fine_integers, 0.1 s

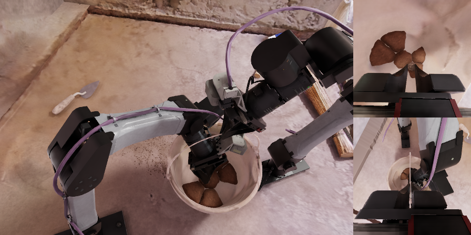R 23 -72 321, 7 74 -67, 100 -8 2, 2. L 19 -54 109, -53 -34 -78, -83 38 40, 20. Camera -210 120 771, 56 -20 -81, -34 -94 0
2289,-7164,32110,-18018,-16886,-8203,230,1909,-5382,10929,14478,-19910,-472,1964

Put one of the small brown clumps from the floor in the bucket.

2295,-7155,32106,-18008,-16906,-8207,0,1204,-5068,10699,14138,-19883,-745,0
